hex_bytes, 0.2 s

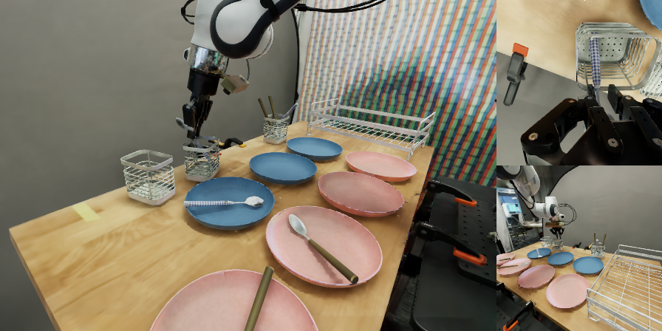R -143 200 640, -24 97 4, -23 -2 -97, 22. Camera 319, 1 42 91, 100 -3 0

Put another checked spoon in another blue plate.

8048068018007FF7F2FFF
